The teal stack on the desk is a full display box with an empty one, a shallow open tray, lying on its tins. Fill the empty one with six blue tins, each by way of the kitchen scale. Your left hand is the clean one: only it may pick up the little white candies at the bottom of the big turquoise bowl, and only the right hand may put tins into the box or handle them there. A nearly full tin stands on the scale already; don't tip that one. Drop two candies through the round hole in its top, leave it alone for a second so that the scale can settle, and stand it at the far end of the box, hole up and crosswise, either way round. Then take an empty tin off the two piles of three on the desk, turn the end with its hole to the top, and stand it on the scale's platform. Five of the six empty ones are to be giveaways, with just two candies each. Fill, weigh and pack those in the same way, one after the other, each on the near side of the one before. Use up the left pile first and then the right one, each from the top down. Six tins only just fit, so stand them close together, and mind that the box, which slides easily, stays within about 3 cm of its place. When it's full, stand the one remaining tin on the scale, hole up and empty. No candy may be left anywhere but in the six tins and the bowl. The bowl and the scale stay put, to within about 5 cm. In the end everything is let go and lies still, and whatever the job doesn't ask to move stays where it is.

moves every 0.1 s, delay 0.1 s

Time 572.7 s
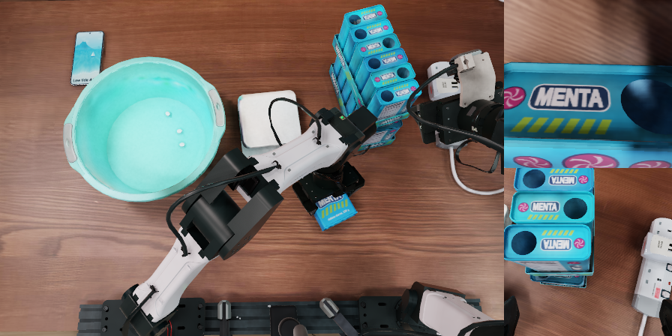C573 R580665335483577561596498529087 L541721302515594469589500545080

L504467512509503497490
L501468512513505497490
L500468512517507496490
L498466513521509496490
L494467514524510498490
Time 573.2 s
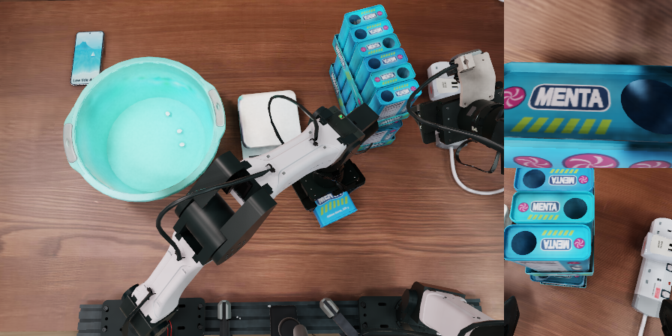C573 R580665335483577561596498529087 L540714304516597480592493539080

L490468519526510499490
L487467524527510500490
L482467531527508501490
L477469537527506502490
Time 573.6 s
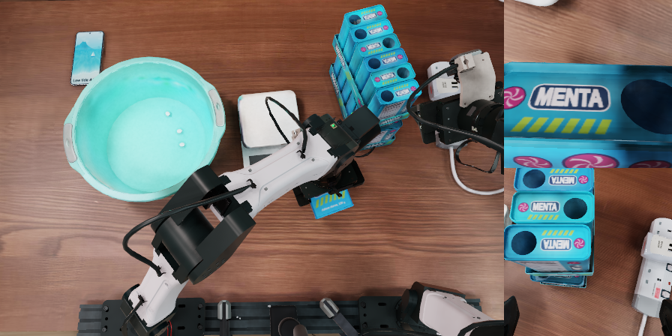C573 R580665335483577561596498529087 L537708309517599499594484530080

L479475532522503502490
L479474531522504504490
L478473532524504504490
L476469535527504505490
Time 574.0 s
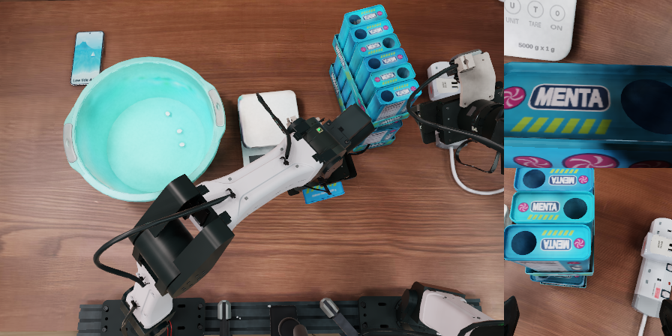C573 R580665335483577561596498529087 L533705315516597518596480521080

L474467536529504506490
L472467538530503507490
L470469538529502509490
L468470538529500511490
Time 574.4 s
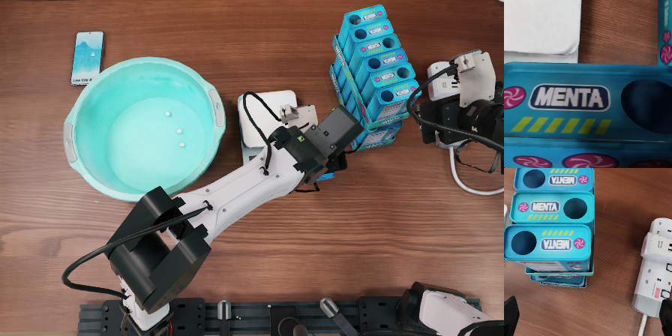C573 R580665335483577561596498529087 L527698326515588545597478510080

L468470538529499511490
L467470537528497512490
L465470537527496513490
L464478537526494515490
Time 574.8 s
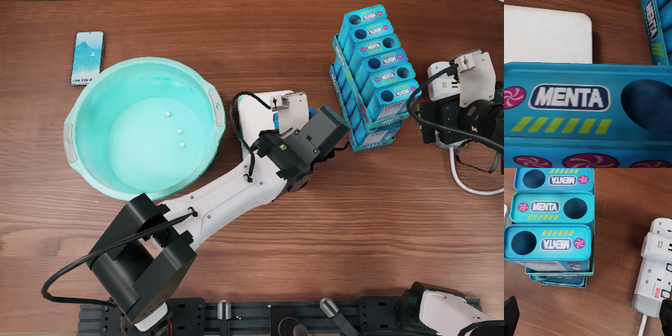C573 R580665335483577561596498529087 L521695335510576564598482506080

L463485536525493517490
L463487533523491517490
L463488532522489517490
L464495530521487518490
